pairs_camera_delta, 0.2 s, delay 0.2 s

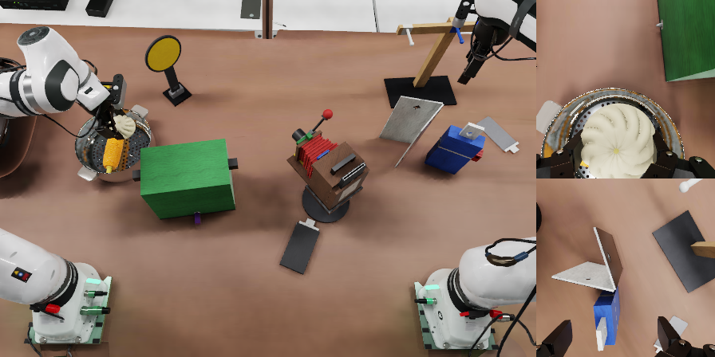R 511 -280 959, -1 46 89, 45 -79 41, 90. L -431 -151 1091, 18 42 89, 4 90 -43, 68. Camera 1105, 1 -42 -91

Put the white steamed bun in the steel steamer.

R: position x=-14 y=+17 z=+6 rotation rx=+1.2 ry=-5.2 rz=-11.0 | L: position x=-7 y=+16 z=+69 rotation rx=+0.7 ry=+2.6 rz=+1.5 grip=-40
